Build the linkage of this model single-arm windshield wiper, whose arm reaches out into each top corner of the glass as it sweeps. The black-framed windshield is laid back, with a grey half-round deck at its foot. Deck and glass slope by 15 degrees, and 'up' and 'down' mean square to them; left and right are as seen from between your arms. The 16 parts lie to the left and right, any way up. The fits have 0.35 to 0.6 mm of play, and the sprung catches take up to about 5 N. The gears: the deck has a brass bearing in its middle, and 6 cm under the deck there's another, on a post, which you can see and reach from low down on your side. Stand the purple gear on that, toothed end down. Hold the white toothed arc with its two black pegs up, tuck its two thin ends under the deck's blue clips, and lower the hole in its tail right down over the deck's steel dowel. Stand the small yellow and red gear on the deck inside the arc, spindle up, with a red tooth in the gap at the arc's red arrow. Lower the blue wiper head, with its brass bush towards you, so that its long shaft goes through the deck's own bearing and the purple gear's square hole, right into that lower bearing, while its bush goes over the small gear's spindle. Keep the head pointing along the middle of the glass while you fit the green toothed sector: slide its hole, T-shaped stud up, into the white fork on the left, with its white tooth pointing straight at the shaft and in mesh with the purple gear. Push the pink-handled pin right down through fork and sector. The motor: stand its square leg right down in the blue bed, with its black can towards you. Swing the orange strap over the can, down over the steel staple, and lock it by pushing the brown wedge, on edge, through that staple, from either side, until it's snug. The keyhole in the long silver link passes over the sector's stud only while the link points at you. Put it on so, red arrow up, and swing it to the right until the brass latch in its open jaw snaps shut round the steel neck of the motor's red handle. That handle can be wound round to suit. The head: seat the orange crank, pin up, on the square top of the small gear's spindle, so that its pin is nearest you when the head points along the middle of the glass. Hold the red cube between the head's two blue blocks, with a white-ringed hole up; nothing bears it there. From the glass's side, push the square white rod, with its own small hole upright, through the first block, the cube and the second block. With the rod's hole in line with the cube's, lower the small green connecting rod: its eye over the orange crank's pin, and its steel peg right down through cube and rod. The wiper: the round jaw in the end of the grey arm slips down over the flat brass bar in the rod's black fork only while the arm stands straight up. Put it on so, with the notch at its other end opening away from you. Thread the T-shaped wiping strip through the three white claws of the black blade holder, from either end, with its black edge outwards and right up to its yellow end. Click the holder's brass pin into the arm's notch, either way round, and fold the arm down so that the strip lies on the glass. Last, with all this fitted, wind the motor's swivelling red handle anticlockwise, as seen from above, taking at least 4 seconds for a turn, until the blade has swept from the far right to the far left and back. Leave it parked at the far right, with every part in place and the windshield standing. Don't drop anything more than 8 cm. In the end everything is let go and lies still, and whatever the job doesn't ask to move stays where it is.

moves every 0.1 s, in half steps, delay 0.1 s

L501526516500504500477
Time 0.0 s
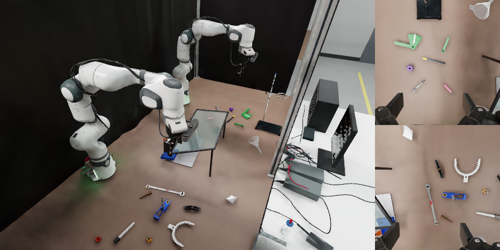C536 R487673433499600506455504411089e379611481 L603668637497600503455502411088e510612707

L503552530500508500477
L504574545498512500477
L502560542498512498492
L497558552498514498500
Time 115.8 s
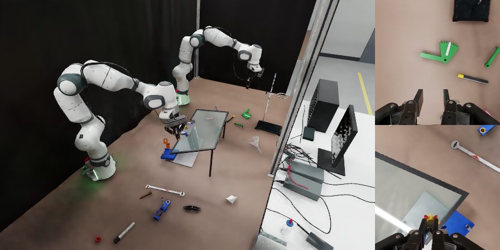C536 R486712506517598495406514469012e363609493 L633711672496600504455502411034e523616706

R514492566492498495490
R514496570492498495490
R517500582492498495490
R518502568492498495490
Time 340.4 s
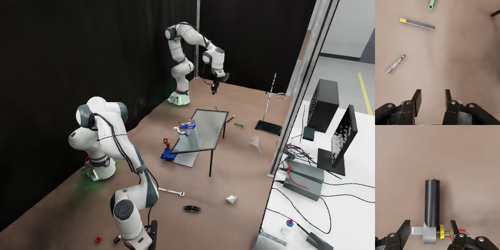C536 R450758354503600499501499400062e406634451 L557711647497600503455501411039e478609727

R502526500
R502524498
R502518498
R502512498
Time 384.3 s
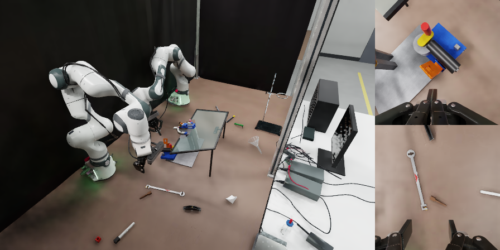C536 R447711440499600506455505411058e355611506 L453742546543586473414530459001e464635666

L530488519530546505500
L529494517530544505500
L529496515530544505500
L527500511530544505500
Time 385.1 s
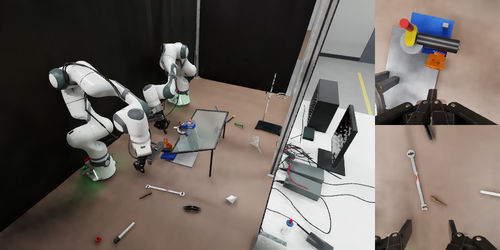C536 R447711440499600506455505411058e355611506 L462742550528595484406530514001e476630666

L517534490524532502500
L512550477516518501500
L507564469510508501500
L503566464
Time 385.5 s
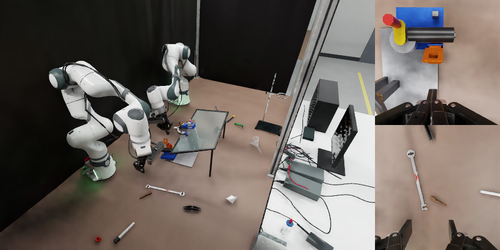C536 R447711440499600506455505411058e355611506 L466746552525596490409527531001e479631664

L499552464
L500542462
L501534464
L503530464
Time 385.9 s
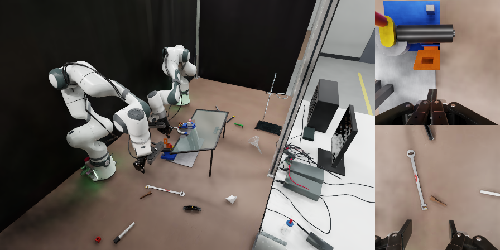C536 R447711440499600506455505411058e355611506 L466753551525597492409526532001e478636660

L503528466
L503528466
L505528468
L505528468
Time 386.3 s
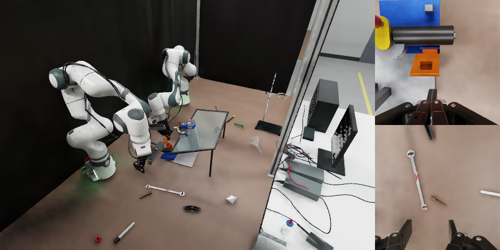C536 R447711440499600506455505411058e355611506 L466756550524597492409525532001e478637659

L505526468
L505520468
L505514470
L505510472
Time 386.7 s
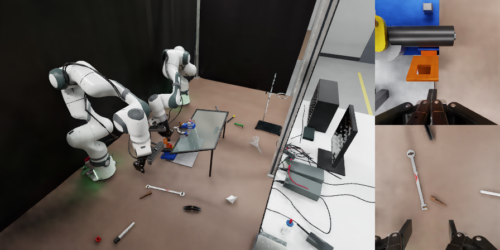C536 R447711440499600506455505411058e355611506 L466758549524597493409525532001e478639658

L505508472
L504508474
L504510474
L504510476
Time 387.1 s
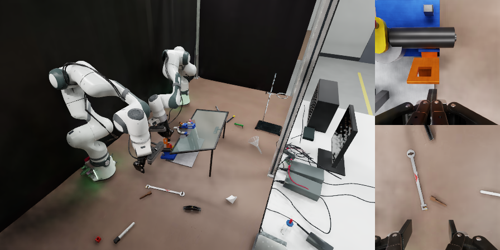C536 R447711440499600506455505411058e355611506 L466759548524597492409525532001e478640657

L502506482
L501502488
L500498496
L502494502
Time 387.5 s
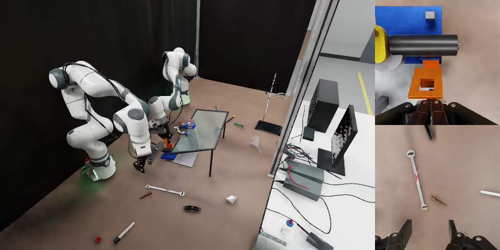C536 R447711440499600506455505411058e355611506 L467760545523597492409525532001e478642655

L504494504
L504494504
L503496506
L501496506
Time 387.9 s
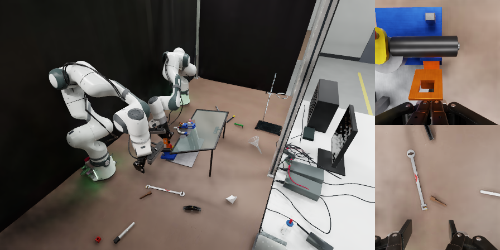C536 R447711440499600506455505411058e355611506 L467760545524597492409526533001e478642655

L501496506
L499496506
L499496506
L501496506
L502496504
L502496504
L502496504
L502498504
L501498506
L502500504
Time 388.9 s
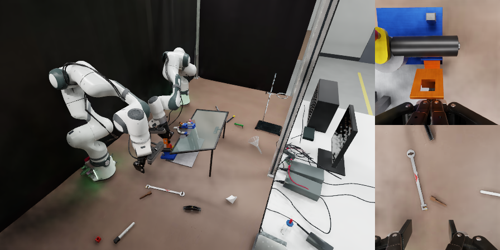C536 R447711440499600506455505411058e355611506 L467760545524597492409526533001e478642655

hold
hold
hold
L495496488
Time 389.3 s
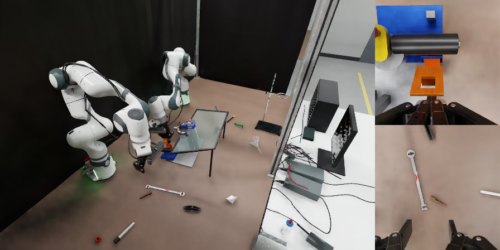C536 R447711440499600506455505411058e355611506 L467759546525597492409526533001e479642655

L492492475
L487486465
L484484456
L480482454
L476484452
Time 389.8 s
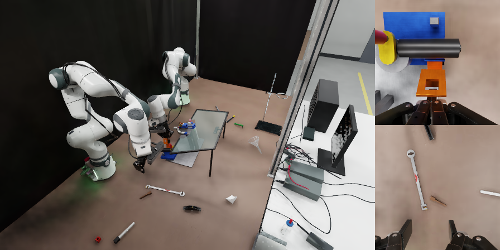C536 R447711440499600506455505411058e355611506 L466756544525597492409526532001e478642655

L475492449
L473498447
L471506443
L469512439
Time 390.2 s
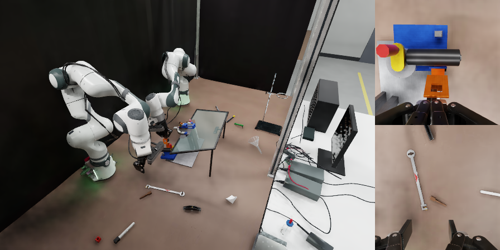C536 R447711440499600506455505411058e355611506 L465751540525596491409527531001e478644654

L470518437
L470522435502506502500
L470528437502506502500
L471530441502506502500
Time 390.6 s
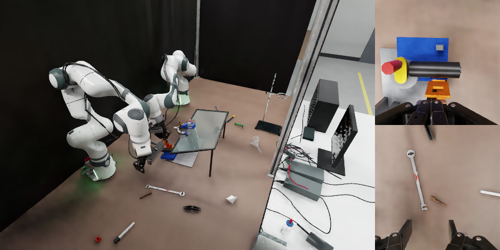C536 R447711440499600506455505411058e355611506 L463750534526596491409527530001e476649651

L476528454502506502500
L478530460504508504500
L481530464504508504500
L482530472504508504500
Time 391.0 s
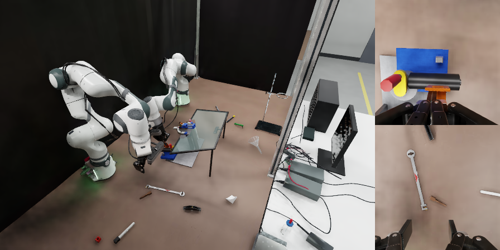C536 R447711440499600506455505411058e355611506 L461751529526596491409528530001e475655648

L484534474504506504500
L486536479504506502500
L488540481506506503500
L490542483506506503500
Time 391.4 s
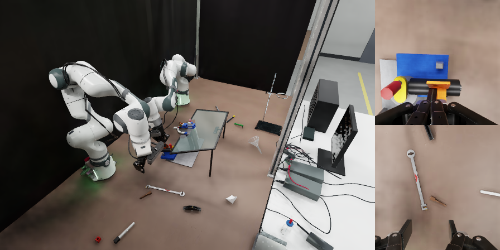C536 R447711440499600506455505411058e355611506 L461752527526596490409528530001e475658647

L490546483506506503500
L491548485506506503500
L493546489506506503500
L493546493508506503500
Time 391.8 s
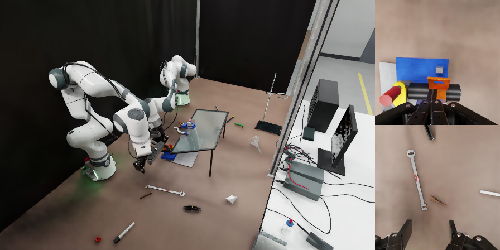C536 R447711440499600506455505411058e355611506 L460753525526596489409528529001e474660646

L494544497508506503500
L494542499508506503500
L494542501508506501500
L494542501508506501500
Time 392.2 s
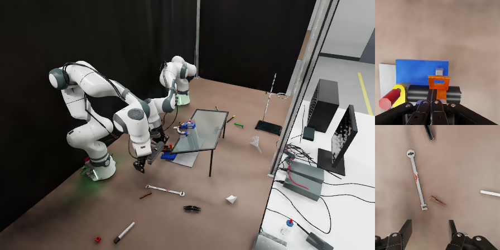C536 R447711440499600506455505411058e355611506 L460753524525596489409528529001e474661646

L494542501508506501500
L494542501508506501500
L486508505508506501500
L477474508508506501500
L469440509508506503500
L461412508506506503500
L465428507506508505500
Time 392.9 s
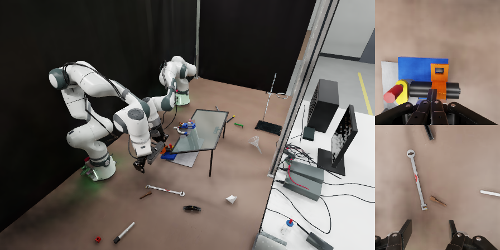C536 R447711440499600506455505411058e355611506 L459749525526596490409528529001e474661646

L471458505504508504500
L478490504506508505500
L482512502506508505500
L484518503506508505500
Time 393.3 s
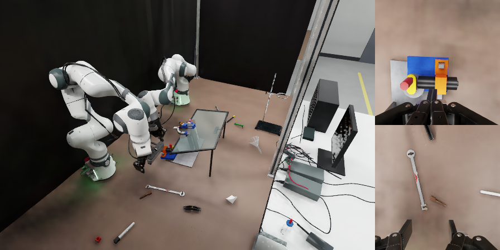C536 R447711440499600506455505411058e355611506 L458739525527596490409529529001e473657648

L482518502506508505500
L482518500506506505500
L486514499
L492508495
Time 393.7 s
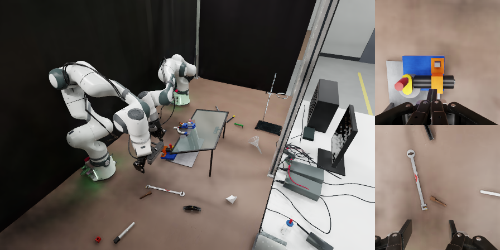C536 R447711440499600506455505411058e355611506 L456741527525596492409527533001e473658647

L499500492
L503496492
L503496494
L502496496
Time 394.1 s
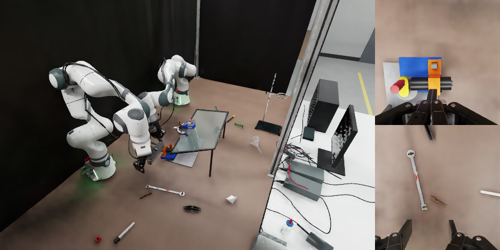C536 R447711440499600506455505411058e355611506 L455742526525597492409526533001e472660647

hold
hold
hold
hold
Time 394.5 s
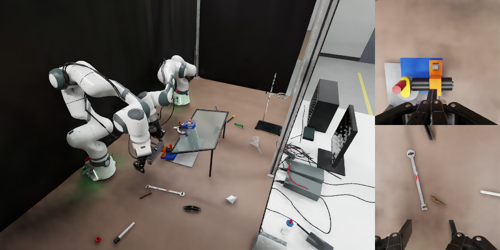C536 R447711440499600506455505411058e355611506 L455741526525597492409526533001e472659647

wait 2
L523472532500488504500
L546446565497478506500
L570420595497468506500
L583400622497462506500
L564418608500472504500
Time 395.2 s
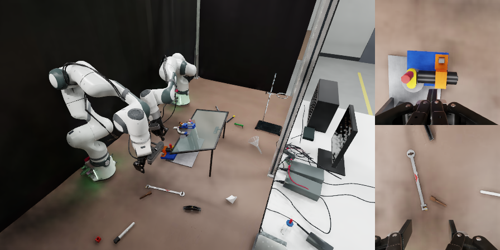C536 R447711440499600506455505411058e355611506 L460736529523597493406524525001e475653650

L556434608500474504500
L547454603498476504500
L547464599498474504500
L537476582498478504500
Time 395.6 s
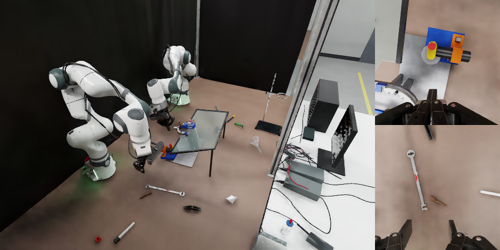C536 R447711440499600506455505411058e355611506 L470725540522597496404522514001e480637659

L542472584496478504500
L546468587496476504500
L552464593495472506500
L543470582496478504500
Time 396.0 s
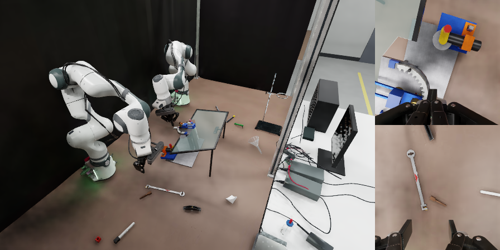C536 R447711440499600506455505411058e355611506 L477721549521598499402521504001e483629666

L544472584496478504500
L548474589496476504500
L554476593496472504500
L543480580494476503500
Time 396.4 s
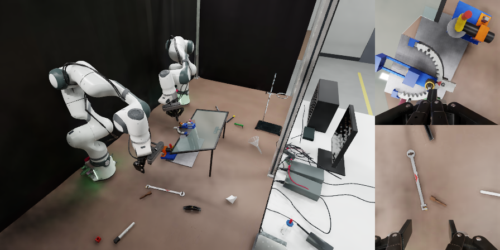C536 R447711440499600506455505411058e355611506 L484716557518598501402519493001e486623674

L545482582494476503500
L546484587494474503500
L554484593496472504500
L543488580496478502500
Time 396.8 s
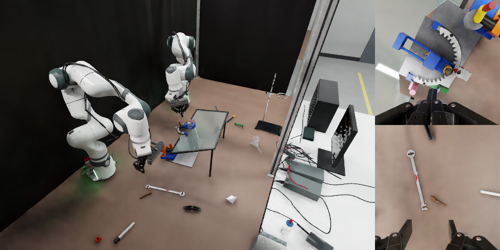C536 R447711440499600506455505411058e355611506 L492714566516599503403516482001e489618681

L547488583494476501500
L548490585494474503500
L554492591494472503500
L543494580494478501500
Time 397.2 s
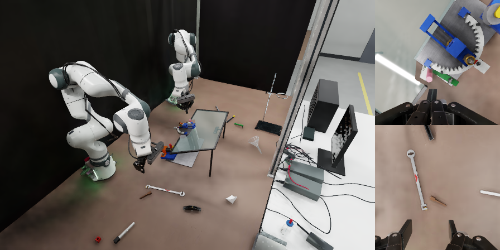C536 R447711440499600506455505411058e355611506 L501712574514599504405514472001e490615688

L545496582494476501500
L544498584494474501500
L552500591494472503500
L541500578494476501500
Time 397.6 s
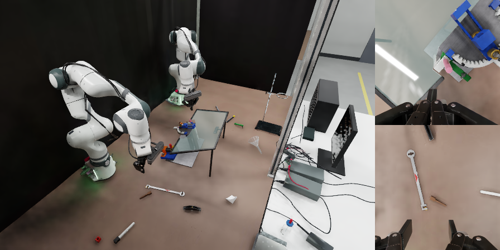C536 R447711440499600506455505411058e355611506 L510711583512599505409513461001e492612696

L543500580494476501500
L545500582494474501500
L550502589496472502500
L539502576496478502500
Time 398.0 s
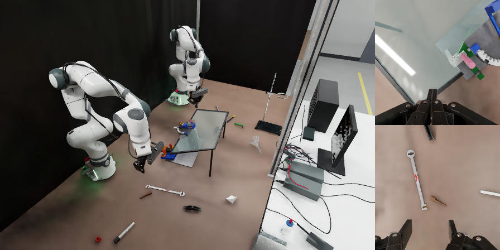C536 R447711440499600506455505411058e355611506 L518710591509599506413511451001e493610702

L539504578494476501500
L541504582494474501500
L546506589494472501500
L535504578494478501500
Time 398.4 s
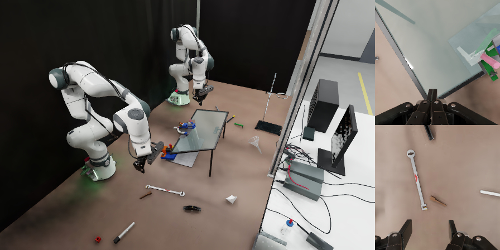C536 R447711440499600506455505411058e355611506 L527711600506600506419509442001e494609708

L535504580494478501500
L534504584494476501500
L542506590496474502500
L531506577496478500500
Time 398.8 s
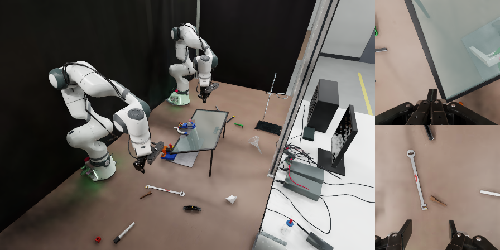C536 R447711440499600506455505411058e355611506 L535711609503600506425507434001e494608713

L529506579496476500500
L529506583496476500500
L534506591496474500500
L525506579496478500500
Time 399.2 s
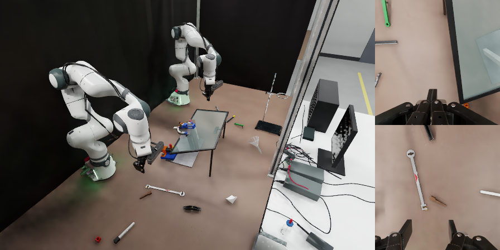C536 R447711440499600506455505411058e355611506 L543711618501600506432505427001e494608718

L522504584494478499500
L522504588496476500500
L524504593496476500500
L517504582496478500500
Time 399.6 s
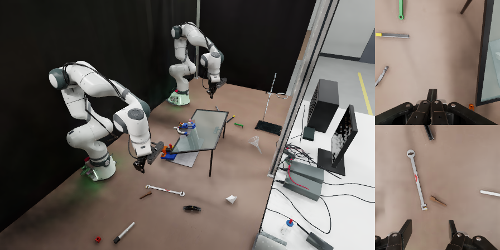C536 R447711440499600506455505411058e355611506 L550711628498600506440504420001e493608723

L511504577496480500500
L504504569498484498500
L500504562498486498500
L499504558498488498500
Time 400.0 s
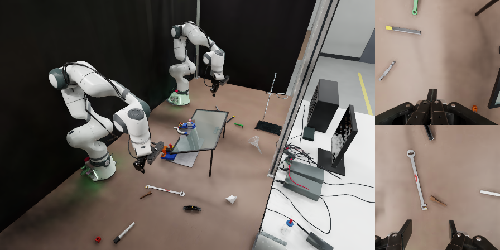C536 R447711440499600506455505411058e355611506 L555711636496600504447502415001e492608728

L497504552500488498500
L496504548500490496500
L492504543500492496500
L492504541500492496500
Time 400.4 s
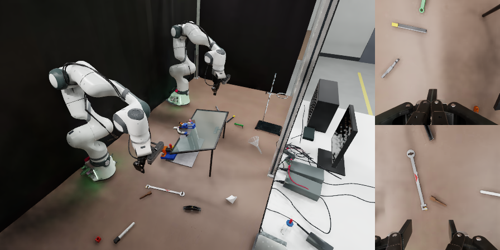C536 R447711440499600506455505411058e355611506 L558711640495600503451501413001e491608730

L492502543500492496500
L492502543500492496500
L490502539500494496500
L487502533500496496500
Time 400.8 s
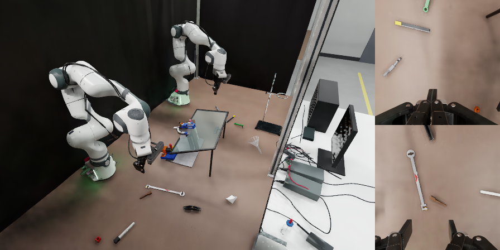C536 R447711440499600506455505411058e355611506 L559711643495600503453500412001e491609731

L483504529
L483504527
L484504525
L484504525
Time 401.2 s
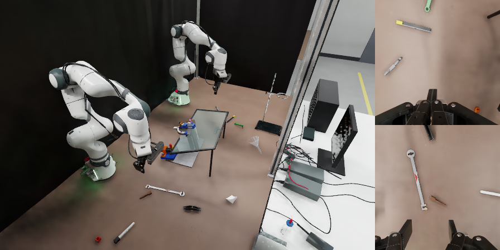C536 R447711440499600506455505411058e355611506 L559711644494600503454500411001e490609732

L486502523503498494500
L490500519503498494500
L497500512503498494500
L502500504
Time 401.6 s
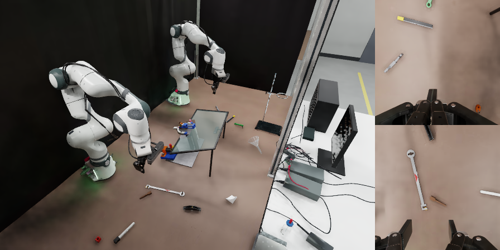C536 R447711440499600506455505411058e355611506 L557712646495600503455500411001e489609735

L506500499
L506502497
L507502495
L507502495
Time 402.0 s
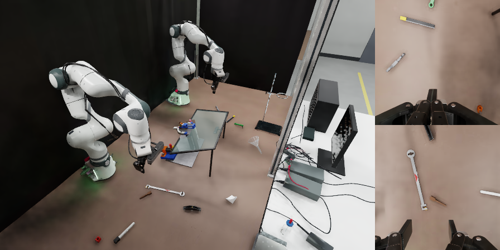C536 R447711440499600506455505411058e355611506 L556711647496600503455501411001e488609736

L507502495
L507502495
L504504496
L504504496
L504504496
L504504496
L504502496
L504502496
L502500496
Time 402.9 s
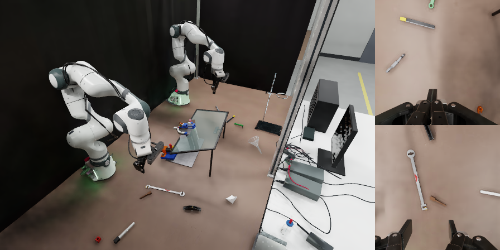C536 R447711440499600506455505411058e355611506 L557712647496600503455502411001e488609736

L502498498
hold
hold
hold
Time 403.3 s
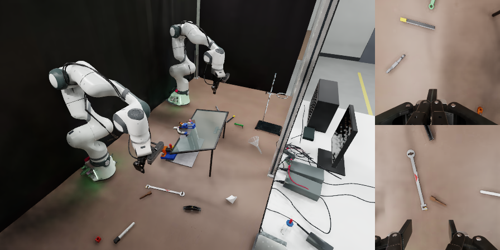C536 R447711440499600506455505411058e355611506 L557712646496600504455502411001e488609735

Re500500500
R500502500500504502500e500500498
R500504500498508502500e500500496
R502508500498514502500e501498492
R504512502500518502500e501498488
R504516502500522504500e501496484
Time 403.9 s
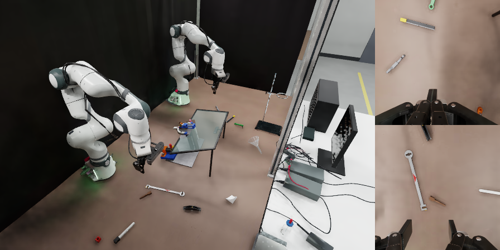C536 R447712440499600505452504412058e355611506 L557712646497600504455502411001e488609735

R504520502500526504500e504496478
R506522501502530504500e505494472
R508528501502534504500e509494467
R508532499501538506500e512492461
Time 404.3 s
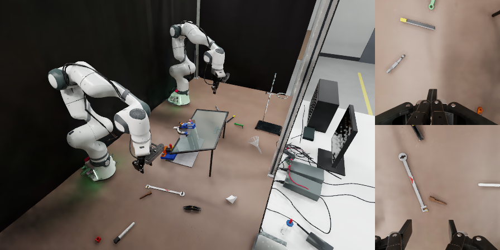C536 R447713441498600503441501419058e354611505 L557712646497600504455502411001e488609735

R510536499501542506500e516492457
R512540501501544506500e520492454
R514542501501548506500e522492454
R512546501499550508500e525492452
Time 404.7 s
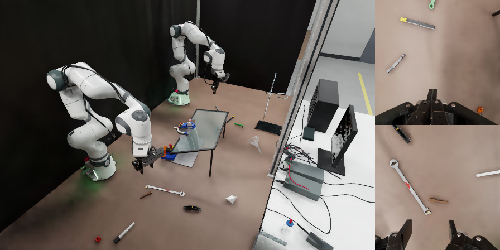C536 R447717442496600503425499433058e354610502 L557712647496600504455502411001e488609735

R512548503499552508500e526492452
R512548503497552508500e528494452
R512550505497554508500e530494455
R510552505497554508500e534494455
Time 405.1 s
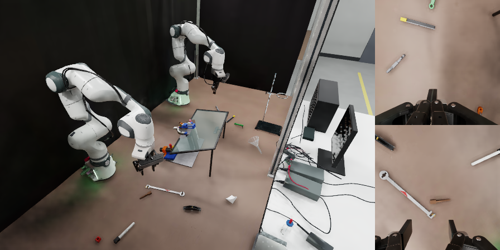C536 R448722443494600501411495455058e355610497 L557712647496600504455502411001e488609735

R510552505495556510500e536496457
R508554505495556510500e538496457
R507554507493558509500e540498459
R507556507493558507500e540498461
